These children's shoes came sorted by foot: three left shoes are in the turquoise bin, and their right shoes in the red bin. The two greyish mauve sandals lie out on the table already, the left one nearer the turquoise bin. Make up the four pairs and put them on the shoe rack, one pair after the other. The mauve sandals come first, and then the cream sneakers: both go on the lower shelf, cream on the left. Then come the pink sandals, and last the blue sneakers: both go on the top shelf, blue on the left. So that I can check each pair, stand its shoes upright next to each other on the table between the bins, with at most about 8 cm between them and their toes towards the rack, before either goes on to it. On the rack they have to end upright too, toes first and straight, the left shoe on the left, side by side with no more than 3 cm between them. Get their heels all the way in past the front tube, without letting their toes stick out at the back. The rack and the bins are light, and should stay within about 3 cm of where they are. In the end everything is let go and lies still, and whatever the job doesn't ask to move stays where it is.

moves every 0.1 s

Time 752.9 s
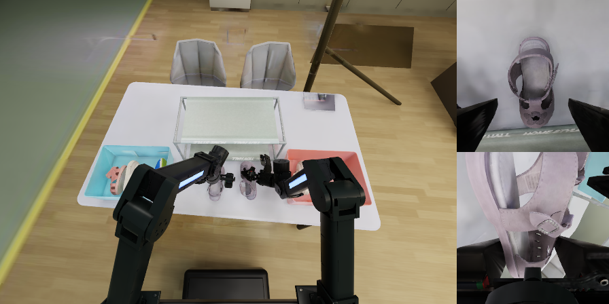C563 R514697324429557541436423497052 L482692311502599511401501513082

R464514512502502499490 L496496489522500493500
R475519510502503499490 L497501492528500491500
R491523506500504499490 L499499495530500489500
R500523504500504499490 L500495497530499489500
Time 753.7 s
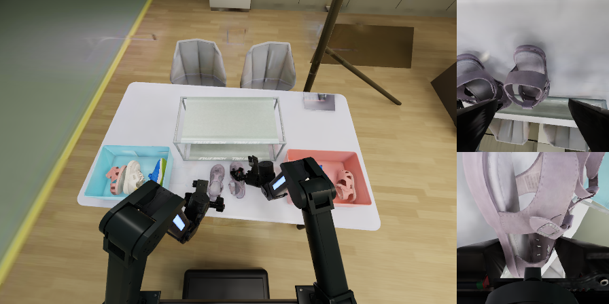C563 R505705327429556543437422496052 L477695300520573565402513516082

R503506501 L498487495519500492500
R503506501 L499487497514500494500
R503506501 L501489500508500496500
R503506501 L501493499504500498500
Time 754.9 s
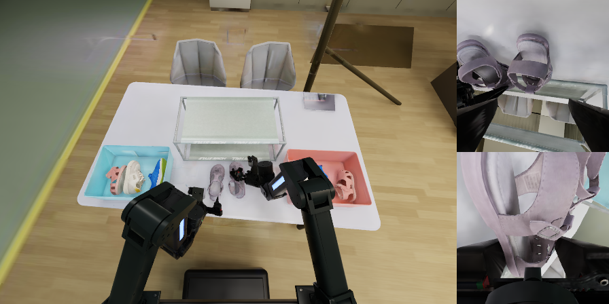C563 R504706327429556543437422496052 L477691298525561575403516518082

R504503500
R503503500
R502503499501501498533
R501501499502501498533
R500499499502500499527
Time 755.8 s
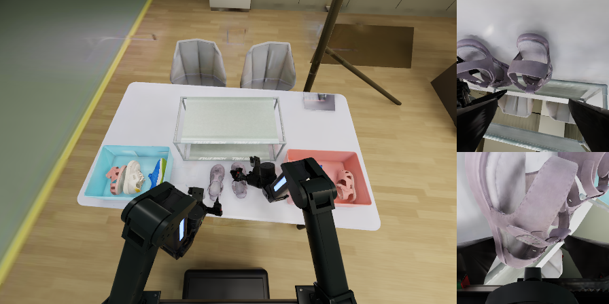C563 R509706328432556547433426492082 L477691298525561575403516518082

R526498491496499502500
R523489491498499497500
R518479491499499492500
R505472484505499484500
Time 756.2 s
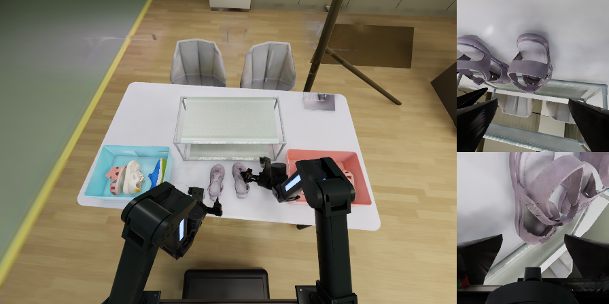C563 R521703325442565549424435495083 L477691298525561575403516518082

R496469478510499479500
R488484458517500473500
R487495446524501471500
R488502442527501473500
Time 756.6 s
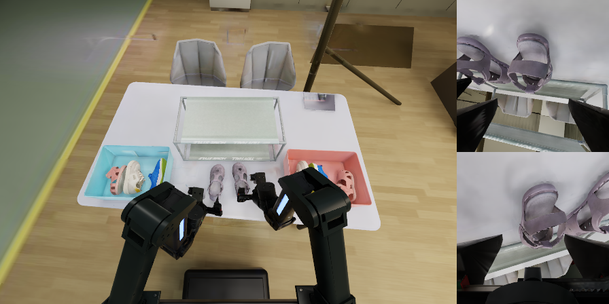C563 R520702306470572563405474485083 L477691298525561575403516518082

R490500450528501477500
R492496466523501485500
R491493478517501492500
R491492492509501500500
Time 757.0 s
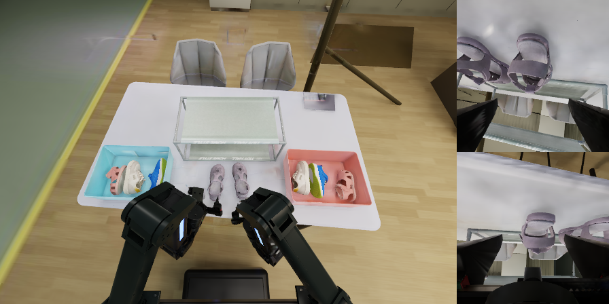C563 R519703293488559580402504483083 L477691298525561575403516518082

R491494497503499504500
R492495500500498506500
R491497499500498506500
R490498499499498506500
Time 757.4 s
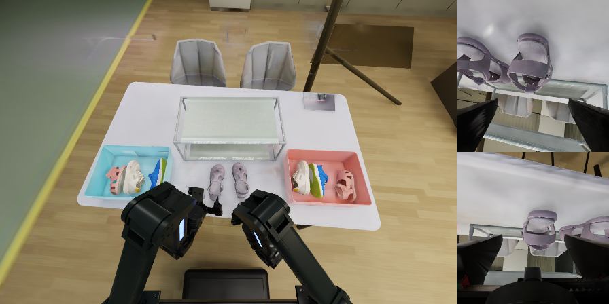C563 R519702292490557582401505484083 L477691298525561575403516518082

R490498499499498506500
R491498499499498505500
R494498499499498503500
R496499500
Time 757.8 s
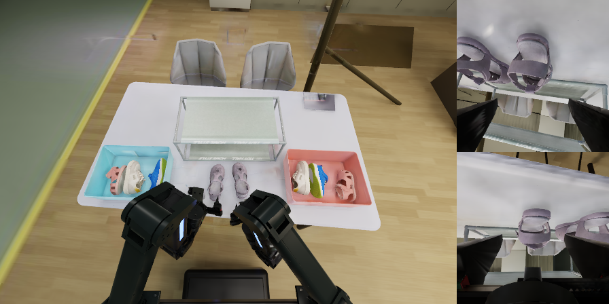C563 R517702292486557581402501482083 L477691298525561575403516518082

hold
hold
hold
hold
R499503504501501501500
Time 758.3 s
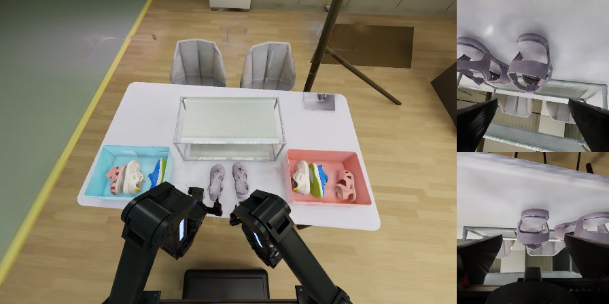C563 R517702292485557581402500482083 L477691298525561575403516518082

R499506508502502501500
R498512517504504500500
R498516524505505500500
R499516527506505500500
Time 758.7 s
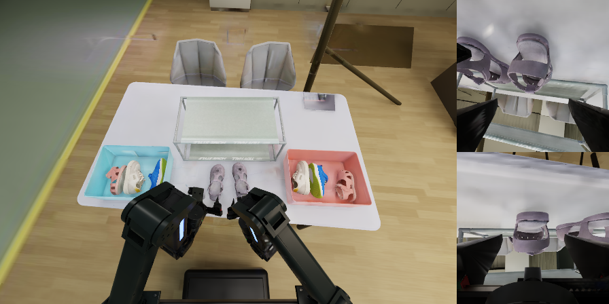C563 R515706300487552584401498486083 L477691298525561575403516518082

R501515528506505499500
R502511525506505499500
R503509522505504499500
R503507515503503498500
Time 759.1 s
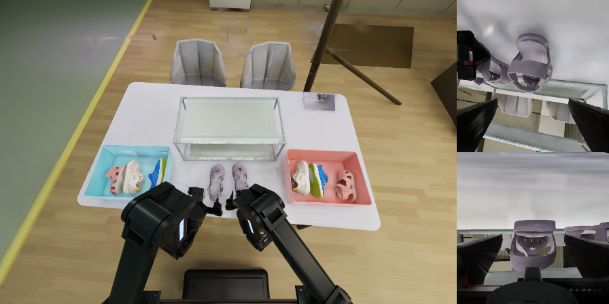C563 R514710308491547588400498490083 L477691298525561575403516518082

R503505510502502498500
R503504503
R504504500
R504503499
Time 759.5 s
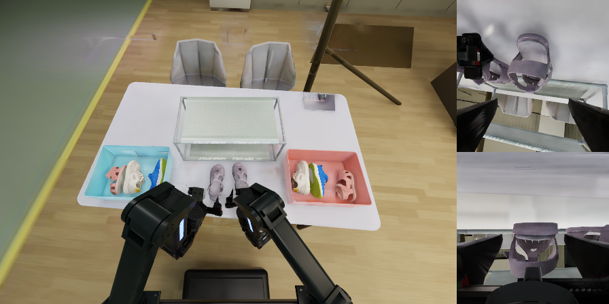C563 R514711311492545589400499491083 L477691298525561575403516518082

R504502499
R504502499
R503502500
R502502500
hold
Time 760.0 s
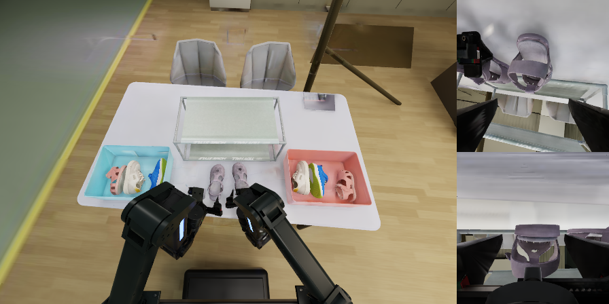C563 R514711311493545589400500492083 L477691298525561575403516518082

hold
hold
hold
R500499501500500500460 L500508494498503504500
R500499501501500500460 L501517487497505509500
